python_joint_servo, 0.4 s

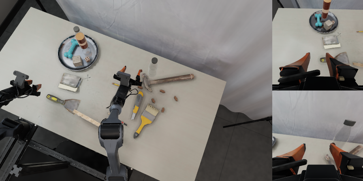R joints 17 123 -64 30 -41 -21, 533 -143 124, 97 6 -25, 8 -99 8, 79. L joints 0 54 -31 -4 37 5, 240 295 163, 61 -1 -80, -1 -100 1, 50. Camera 117 -346 1242, 27 12 -96, 40 -92 0
right.servo_j([0.288, 2.153, -1.111, 0.518, -0.720, -0.364])
right.gripper.move(0.079)
left.servo_j([-0.008, 0.935, -0.548, -0.071, 0.639, 0.079])
left.gripper.move(0.050)

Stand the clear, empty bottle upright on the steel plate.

right.servo_j([0.171, 2.188, -1.026, 0.512, -1.021, -0.226])
right.gripper.move(0.082)
